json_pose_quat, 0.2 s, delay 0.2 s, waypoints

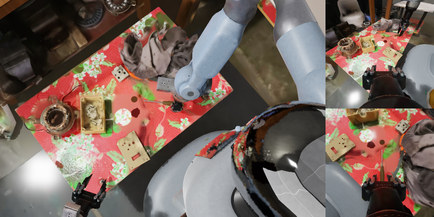R 320 -86 20, 10 9 -99, 69 -73 0, 42. L 265 284 89, 37 -55 -75, -83 -56 -1, 49. Camera 113 129 1287, 17 -13 -98, -62 -78 0
{"right": {"position": [0.320, -0.086, 0.020], "rotation": [0.026, -0.927, -0.369, -0.062], "gripper": 0.042}, "left": {"position": [0.265, 0.284, 0.089], "rotation": [0.165, 0.824, -0.441, 0.316], "gripper": 0.049}}

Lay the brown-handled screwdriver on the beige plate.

{"right": {"position": [0.319, -0.085, 0.014], "rotation": [0.022, -0.927, -0.370, -0.059], "gripper": 0.000}, "left": {"position": [0.265, 0.283, 0.089], "rotation": [0.165, 0.824, -0.440, 0.316], "gripper": 0.050}}
